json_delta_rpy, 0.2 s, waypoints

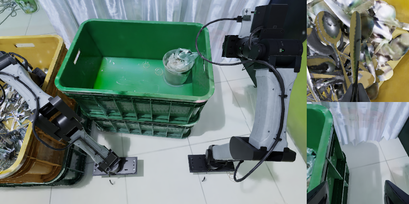R 330 -254 522, 78 -6 -62, -8 -100 0, 59. L 323 519 333, 41 7 -91, 66 -71 24, 4. Camera -120 33 941, 48 0 -87, -3 -100 -2

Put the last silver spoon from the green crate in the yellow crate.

{"right": {"position": {"x": 0.0, "y": 0.2, "z": 0.2}, "rotation": {"roll": 0.0, "pitch": -0.1, "yaw": 0.0}, "grip": 0.61}, "left": {"position": {"x": 5.2, "y": 0.3, "z": -23.3}, "rotation": {"roll": -2.8, "pitch": 1.2, "yaw": 0.5}, "grip": 0.00}}
